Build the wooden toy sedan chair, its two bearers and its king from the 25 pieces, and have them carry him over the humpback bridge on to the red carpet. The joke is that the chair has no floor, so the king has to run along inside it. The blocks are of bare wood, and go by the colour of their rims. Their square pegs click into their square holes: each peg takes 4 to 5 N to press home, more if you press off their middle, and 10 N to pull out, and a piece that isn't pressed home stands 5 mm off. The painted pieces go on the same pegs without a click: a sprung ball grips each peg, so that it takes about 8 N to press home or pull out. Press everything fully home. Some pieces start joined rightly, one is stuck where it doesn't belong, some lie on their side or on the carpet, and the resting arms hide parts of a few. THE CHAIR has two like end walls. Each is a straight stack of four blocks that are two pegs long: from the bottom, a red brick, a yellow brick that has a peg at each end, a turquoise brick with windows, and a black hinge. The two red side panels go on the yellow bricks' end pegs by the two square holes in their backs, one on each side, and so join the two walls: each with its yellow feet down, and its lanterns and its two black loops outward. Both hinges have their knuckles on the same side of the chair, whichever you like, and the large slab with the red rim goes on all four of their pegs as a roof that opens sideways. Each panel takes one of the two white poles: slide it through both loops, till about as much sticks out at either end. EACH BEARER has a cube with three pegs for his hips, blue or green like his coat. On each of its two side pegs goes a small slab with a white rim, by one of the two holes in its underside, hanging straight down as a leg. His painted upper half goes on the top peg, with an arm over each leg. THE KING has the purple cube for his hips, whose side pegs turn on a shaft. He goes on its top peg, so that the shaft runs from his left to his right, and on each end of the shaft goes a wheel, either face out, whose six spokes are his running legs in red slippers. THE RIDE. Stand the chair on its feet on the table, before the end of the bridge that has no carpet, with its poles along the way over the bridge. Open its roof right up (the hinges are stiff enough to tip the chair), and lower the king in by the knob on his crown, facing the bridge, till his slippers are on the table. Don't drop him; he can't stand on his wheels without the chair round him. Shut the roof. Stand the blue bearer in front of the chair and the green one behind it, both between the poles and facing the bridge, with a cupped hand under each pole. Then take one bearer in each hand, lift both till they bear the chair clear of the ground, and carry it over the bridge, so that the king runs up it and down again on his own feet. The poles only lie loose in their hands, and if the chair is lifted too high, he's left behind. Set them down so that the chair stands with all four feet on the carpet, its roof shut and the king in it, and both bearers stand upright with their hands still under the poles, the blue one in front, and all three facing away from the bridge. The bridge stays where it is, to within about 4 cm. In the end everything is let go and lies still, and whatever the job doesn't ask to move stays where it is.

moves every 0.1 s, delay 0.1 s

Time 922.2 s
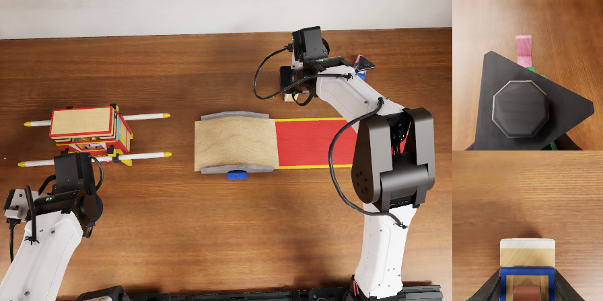C568 R544687377497586551600502502031 L402675280430572503506501600030

R497464462495514503490
R494457444495523504490
R494457430498530504490
R494460426500533503490
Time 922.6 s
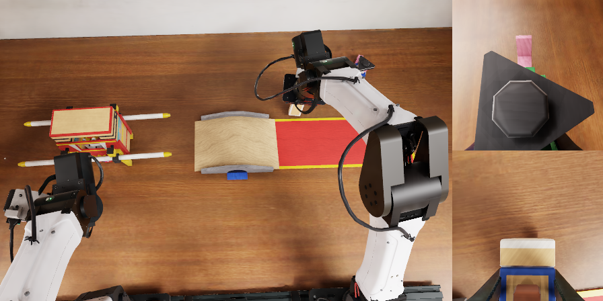C568 R546683362504592539599502487031 L402675280430572503506501600030

R503470423501535502490
R511478423502537500490
R518484423504537498490
R521487424506536497490
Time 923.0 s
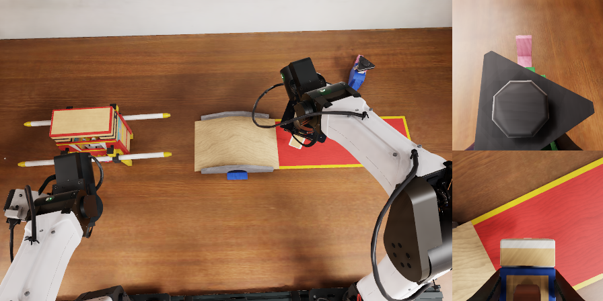C568 R547677334516593532590499456031 L402675280430572503506501600030

R526491427509535496490
R528495430511534495490
R528500441512530495490
R527504450512526495490
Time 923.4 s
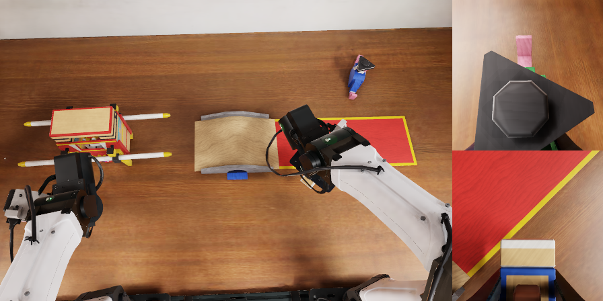C568 R555676308531591527571497429031 L402675280430572503506501600030

R521508467510519496490
R514511480508514496490
R508508491506508497490
R503505497505504498490
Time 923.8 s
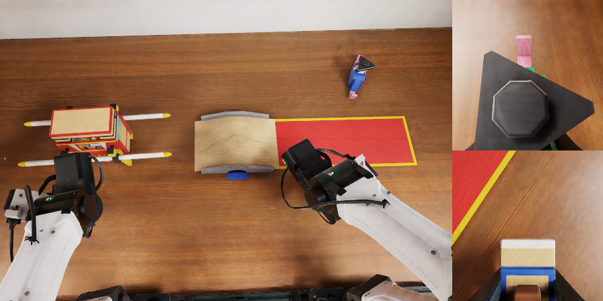C568 R561681296540588526556499417031 L402675280430572503506501600030

R502501499504501498490
hold
R501498500
R500497500
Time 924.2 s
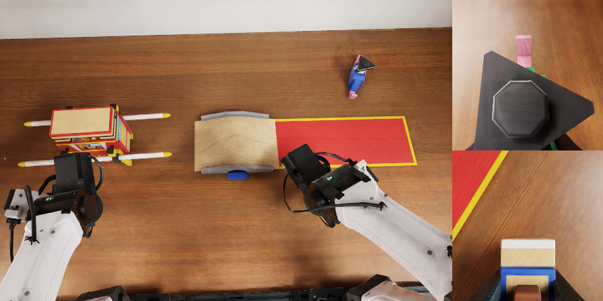C568 R562682296541587527553501415031 L402675280430572503506501600030

R500497500
R500497500
R500497500
R500497500
R500497500
R500497500
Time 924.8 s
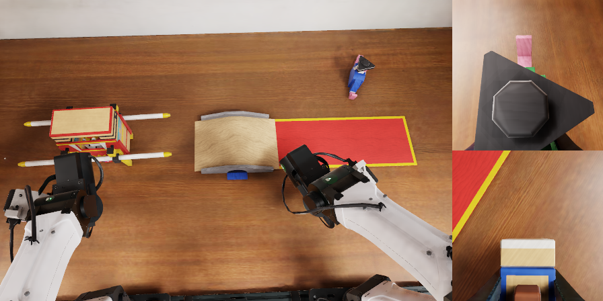C568 R562682296542587527554501416031 L402675280430572503506501600030

R500498500
R500498500
hold
R500498500
R500498500
R500498500
hold
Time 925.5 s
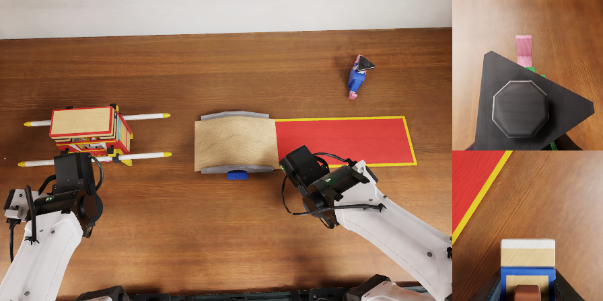C568 R562682296542586528554501416031 L402675280430572503506501600030

hold
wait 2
R499505500499500501490
R499509500499499502490
R499512500498499503490
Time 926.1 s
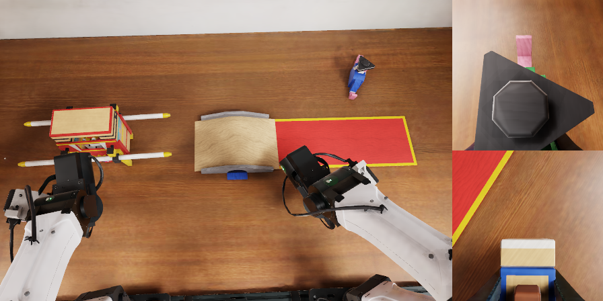C568 R562682296542586529554502416031 L402675280430572503506501600030

R500510498497499502490
R499510498497499502490
R499512499497499502490
R499512499497499502490
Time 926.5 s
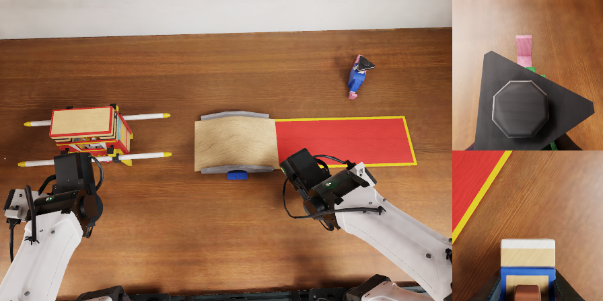C568 R562684296540586530555504416031 L402675280430572503506501600030

R500512498496500501490
R500512498496500501490
R500511498496500501490
R501508498496500501490
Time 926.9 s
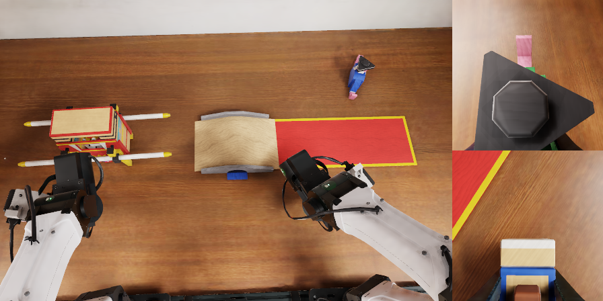C568 R561686296540587531555505417031 L402675280430572503506501600030

R501507498496500501490
R501507498496500501490
R501507498497500501490
R501506498497500501490
R501506499497500501490
R501505499497500501490
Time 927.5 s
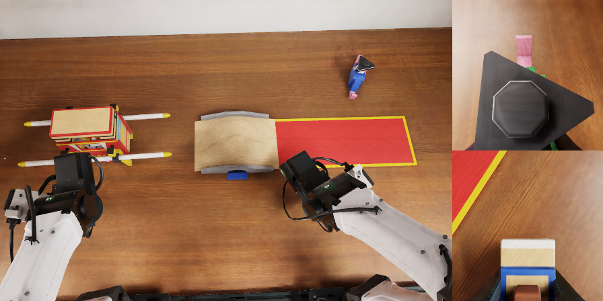C568 R561686296539587531555504417031 L402675280430572503506501600030

R501505499497500501490
R501505499497501501490
R501505499497501501490
R501505499497501501490
R501505499497501501490
R501505499497501501490
R500504500
R499502500
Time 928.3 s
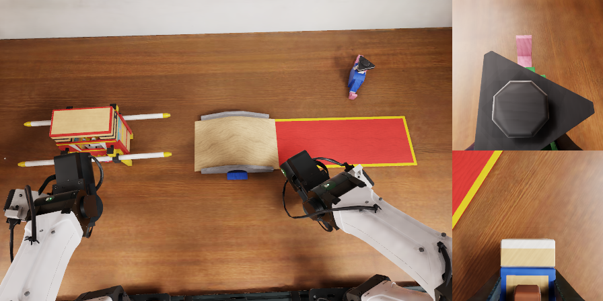C568 R562687296539587529555503416031 L402675280430572503506501600030

hold
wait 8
R499501501500500500520
R499500501500500501520
R499500501500500501517
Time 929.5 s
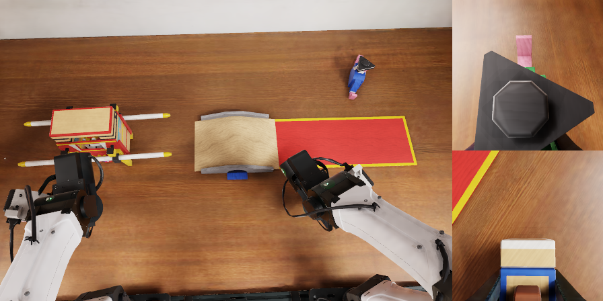C568 R562688295539588527555502416041 L402675280430572503506501600030

R500498502
R500497503
R500497503
R501497503
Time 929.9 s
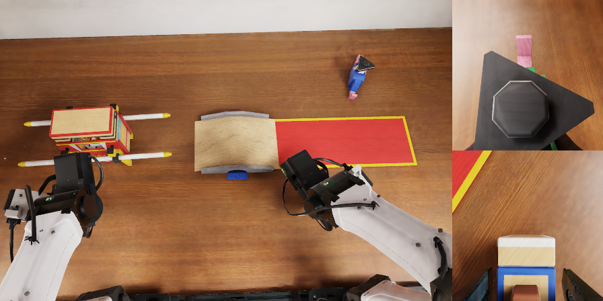C568 R561689295538589526555501416050 L402675280430572503506501600030

R501497503
R501497503
R501497503
R501497503
R501497503
R501497503
R501497502
R501497502
R501497502
R501497502
R501497502
R501497502
R500498502
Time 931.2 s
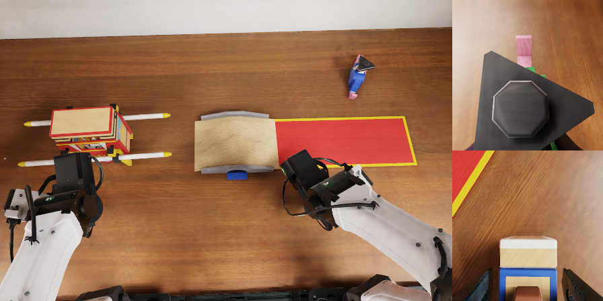C568 R561688295539588527555502416050 L402675280430572503506501600030

R500498501
R500498501
R499498501
R499498501
R499498501
R499498501
R499498501
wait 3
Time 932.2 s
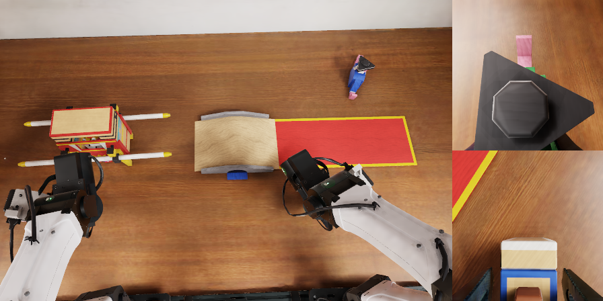C568 R562688295539588528555502416050 L402675280430572503506501600030

hold
R494488497
R489476493
R483462506501497502500
R480456520501494505500
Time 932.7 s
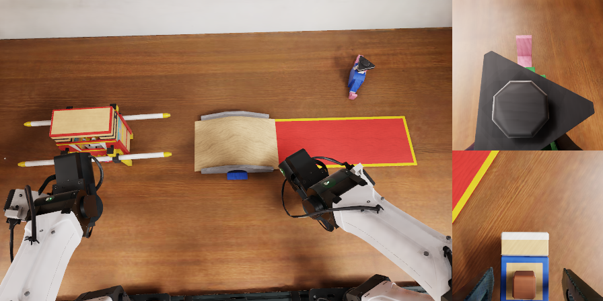C568 R560683294539588527555501416050 L402675280430572503506501600030

R483469545501488507500
R488486561500482507500
R499501568498478504500
R506509568496474501500
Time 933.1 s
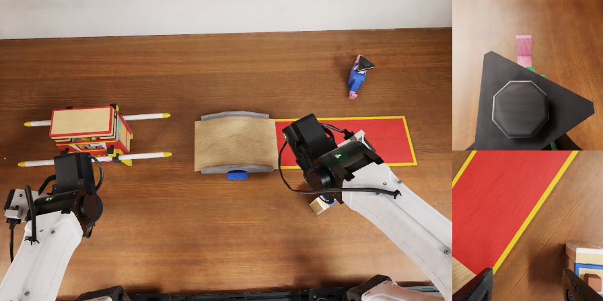C568 R556671312530588538560513421050 L402675280430572503506501600030

R513509567498472498500
R517509568500470497500
R524509564501471494500
R529509563502471492500
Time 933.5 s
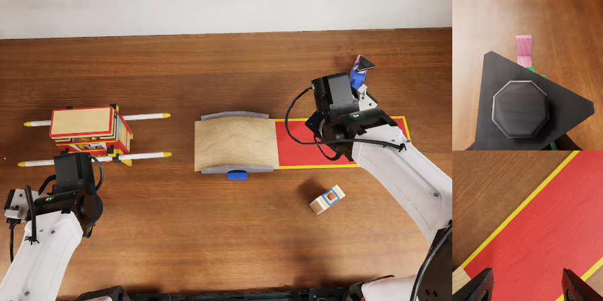C568 R562670337522584549575518436050 L402675280430572503506501600030

R536510559503472489500
R540510558504473487500
R543514551504474485500
R543517546504476484500
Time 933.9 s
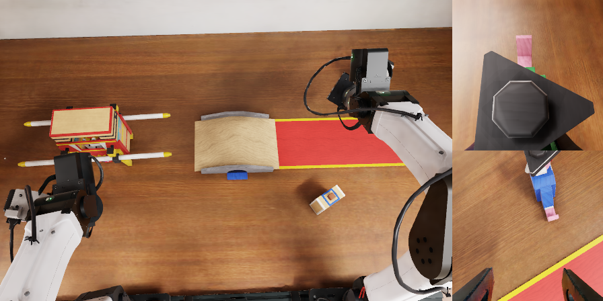C568 R577669359520576562587515454050 L402675280430572503506501600030

R532528534501480487500
R521537525499483490500
R507538518497487495500
R500535515496490498500
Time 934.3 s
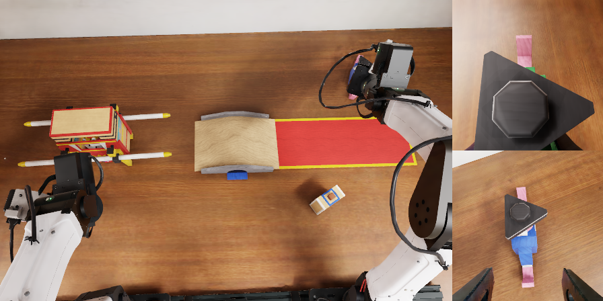C568 R590674371522569569594504466050 L402675280430572503506501600030

R498524512497493500500
R498516510499495501500
R498513506499496501500
R498512504499496502500
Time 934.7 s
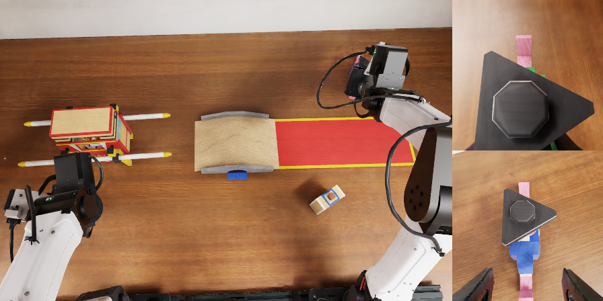C568 R590679374521569569595501470050 L402675280430572503506501600030

R498513502498497502500
R498513502498497502500
R498513502498497502500
R498514502498497502500
R498514502498497502500
R498514502498497502500
R498513502498497502500
R498513502498497502500
R498511501498497502500
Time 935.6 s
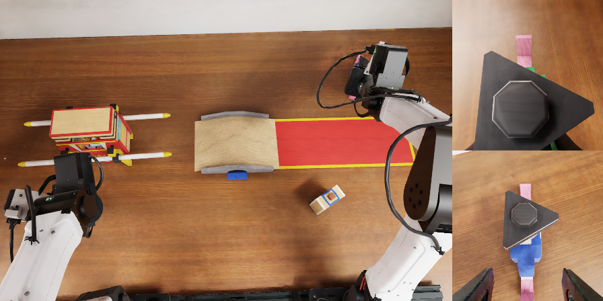C568 R590680375520569569596501471050 L402675280430572503506501600030

R499508501
R499508501
R499508501
R498508501
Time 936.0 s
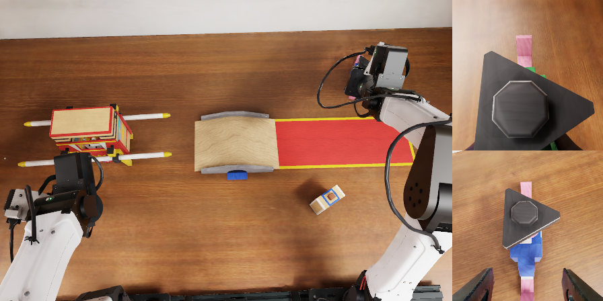C568 R590680375519570569596502472050 L402675280430572503506501600030

R498508501
R498509500
R499508500
R499507500
R499506500
R499506500
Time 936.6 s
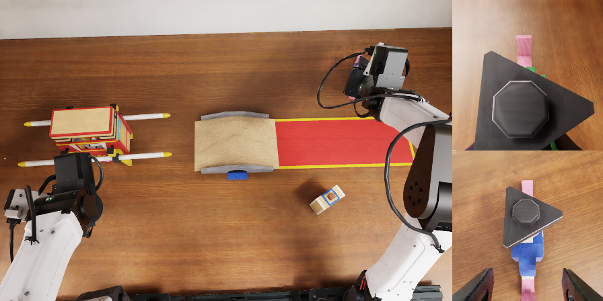C568 R590681375518570569596502472050 L402675280430572503506501600030

R499506500
R499506500
R499506500
R499505500
R500502500
hold
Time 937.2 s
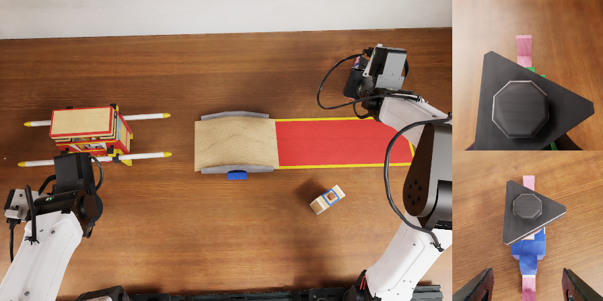C568 R590682375517571568596502473050 L402675280430572503506501600030

hold
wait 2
R502506508
R504512514501501499500
R503513512
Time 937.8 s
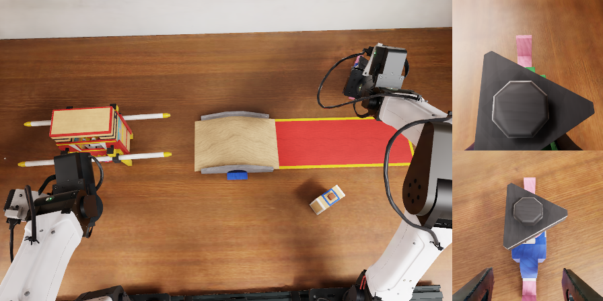C568 R590683377517570569596503473050 L402675280430572503506501600030

R503514508
R503510509
R503507511
R503507507
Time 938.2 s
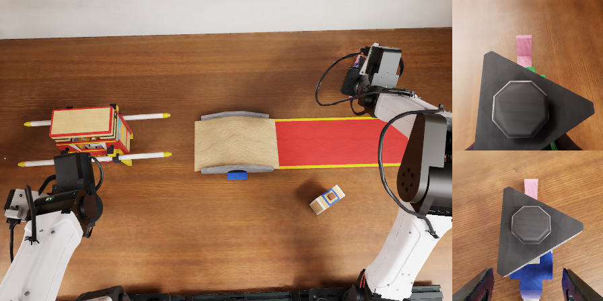C568 R590687380517570569596503473050 L402675280430572503506501600030

R503507505
R503506505
R503506506
R503504505
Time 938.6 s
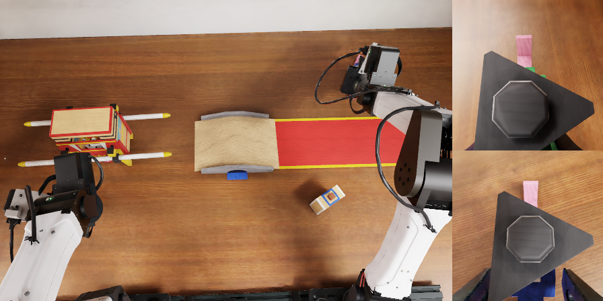C568 R591690382517570569596503473050 L402675280430572503506501600030

R502504504
R502504504
R502503502
R501503501
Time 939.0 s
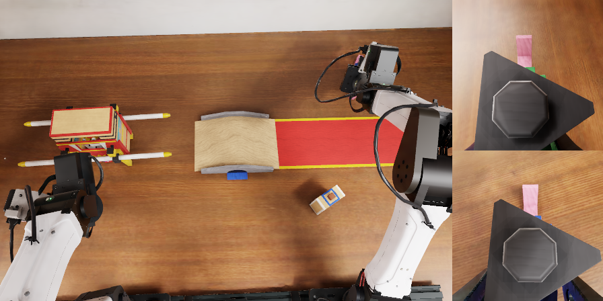C568 R592691384517570569596502473050 L402675280430572503506501600030

hold
hold
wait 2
R501501500500500500460
R501501500500500500460
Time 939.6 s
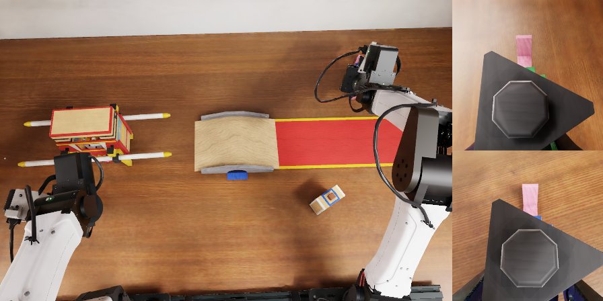C568 R592691384518570569596502473040 L402675280430572503506501600030

R500500500500500500470
R500500499500500500471
R500500499500500500470
hold
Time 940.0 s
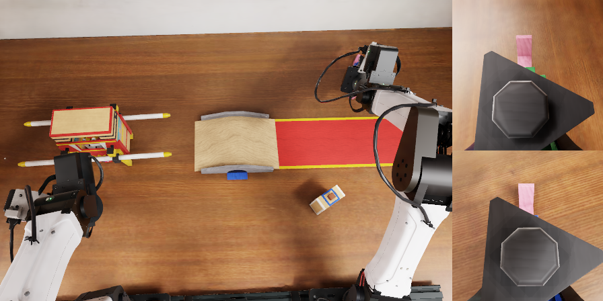C568 R592691384518570569596502473030 L402675280430572503506501600030

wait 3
R494488495499501501490
R488475492498502502490
R468467476494506507490
R450460464493511510490
R437458455494514511490
R436460448495517510490
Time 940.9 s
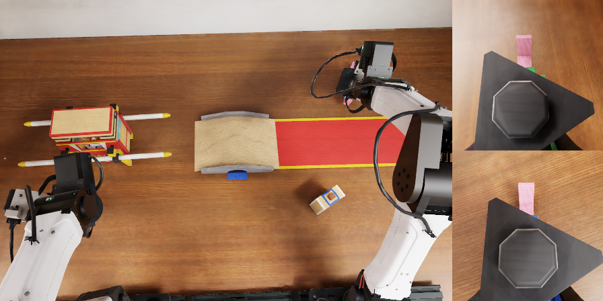C568 R583687375516579559595504468030 L402675280430572503506501600030

R447465440495520508490
R457470435495522506490
R465472430496523504490
R470472427497524502490
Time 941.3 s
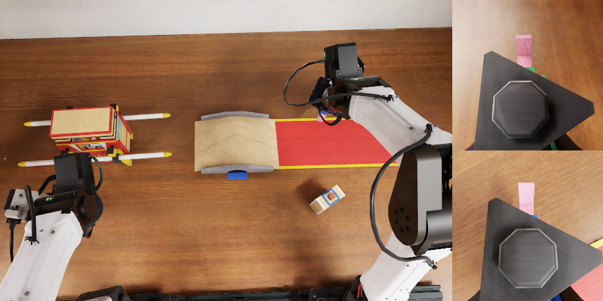C568 R564679355517587546589506455030 L402675280430572503506501600030

R478472424499524499490
R483472423501524497490
R493472422503524494490
R500473422505523492490
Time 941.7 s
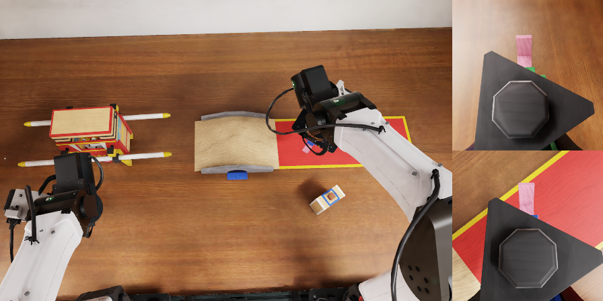C568 R554672329526591534580500440030 L402675280430572503506501600030

R510474422508523490490
R517474423511522489490
R526475428515520488490
R532476434519519487490
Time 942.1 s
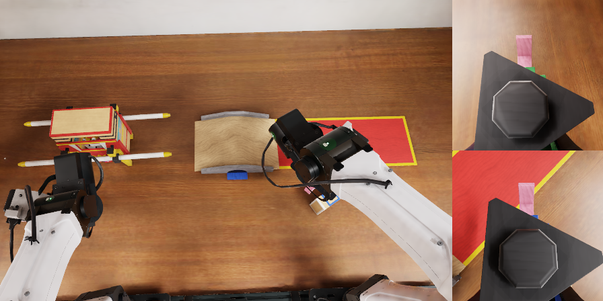C568 R555665302540587528569492428030 L402675280430572503506501600030

R535481446521516488490
R535486458522514489490
R529497474519510492490
R522506486516507494490
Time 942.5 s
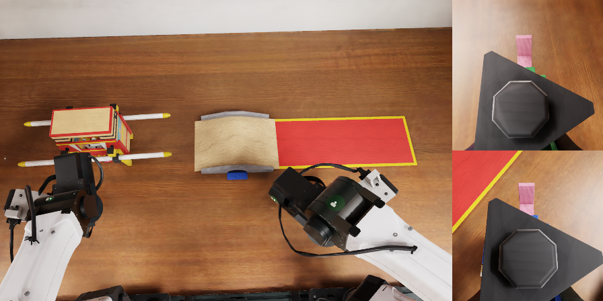C568 R563660283553578533558495419030 L402675280430572503506501600030

R515508494511504495490
R510506497508502495490
R507501499506500496490
R507499499505499496490
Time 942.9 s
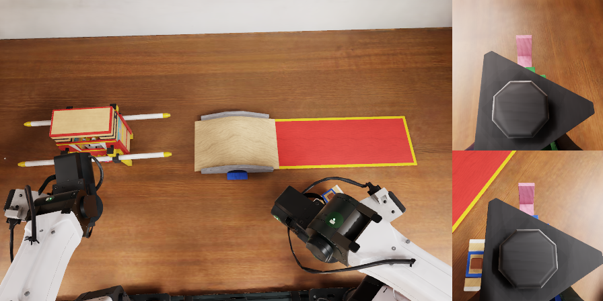C568 R567663280557574536553500415030 L402675280430572503506501600030

R507498500504499496490
R506498499504499496490
R506498499503499496490
R506498499503499496490
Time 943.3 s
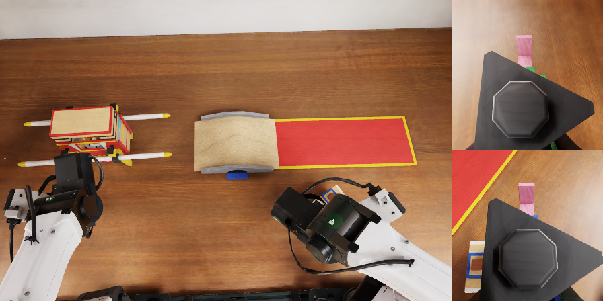C568 R567663280557574536553501415030 L402675280430572503506501600030

R506498500503498496490
R506498500503498496490
R506498499503498496490
R506498499503499496490
R506498499503499496490
R506498500503498496490
R506499500503498496490
R503498504503498496490
R501498508503499496490
R498498513502499495490
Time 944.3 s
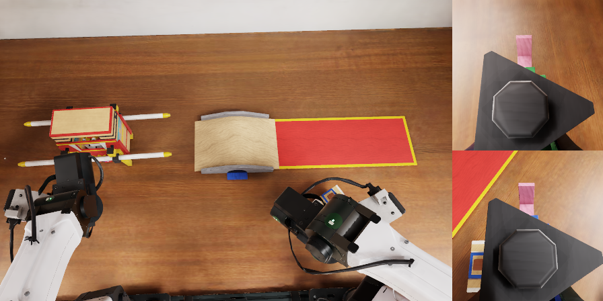C568 R566663281557574537553501415030 L402675280430572503506501600030

R495496517502498495490
R492493521503499496490
R491492523503499497490
R492492523503499497490
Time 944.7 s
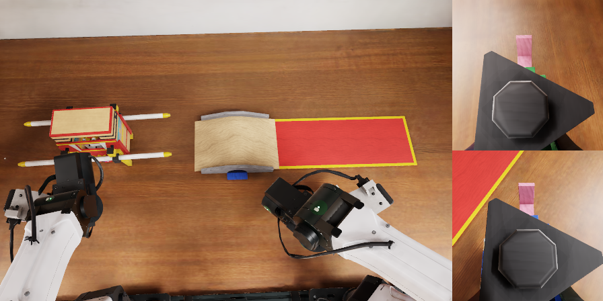C568 R563665285558573536553500415030 L402675280430572503506501600030

R493492522502499496490
R495495519502498496490
R495497517503498496490
R499500511503499496490
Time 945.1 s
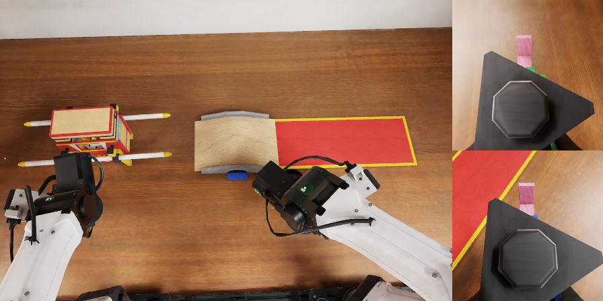C568 R559665291558574535552500415030 L402675280430572503506501600030

R502503507503499496490
R504500505503499496490
R506502502502499496490
R508504501501499495490
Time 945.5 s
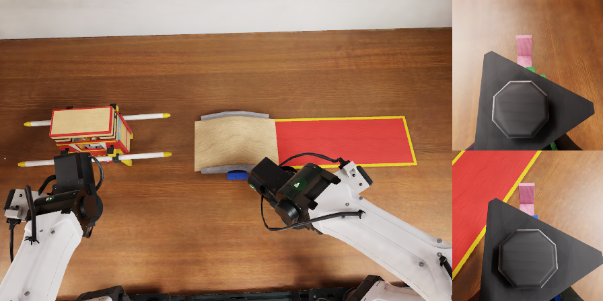C568 R557667294557574536553501415030 L402675280430572503506501600030

R509504499501499495490
R510505497500499494490
R510505497500499494490
R510505497500499494490
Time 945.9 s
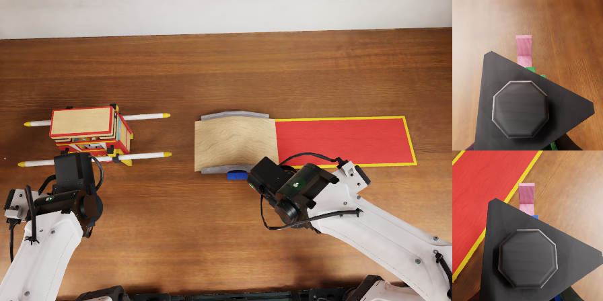C568 R556669294556574537553502415030 L402675280430572503506501600030

R510505497500499494490
R510504497500499494490
R510503497501499494490
R510502497501500494490
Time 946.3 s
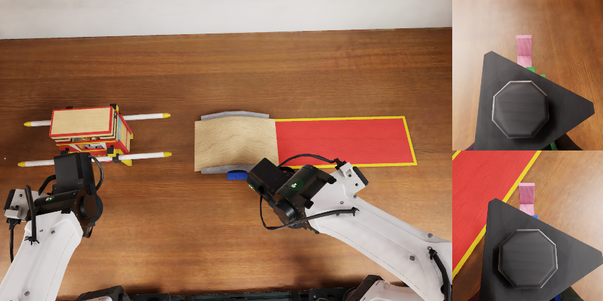C568 R556670294556574537553502415030 L402675280430572503506501600030

R510501497501500494490
R510500497501499494490
R510499497501499495490
R510498497501500495490
